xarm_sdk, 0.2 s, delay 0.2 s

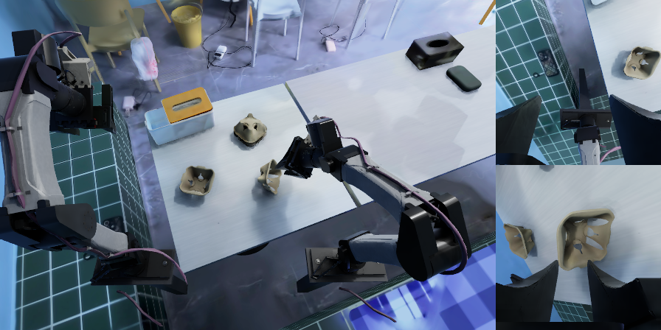R 265 -130 109, 45 46 -76, -18 -79 -59, 36. L 270 357 309, 44 1 -90, 4 -100 0, 87. Camera -142 -7 858, 49 -2 -87, -1 -100 1
right.set_servo_cartesian([265.4, -130.2, 108.9, -142.4, -16.1, -24.6])
right.set_gripper_position(355)
left.set_servo_cartesian([270.0, 357.3, 308.9, 179.9, -25.9, 2.1])
left.set_gripper_position(850)

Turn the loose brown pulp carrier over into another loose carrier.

right.set_servo_cartesian([266.7, -99.5, 95.7, -143.2, -16.4, -26.8])
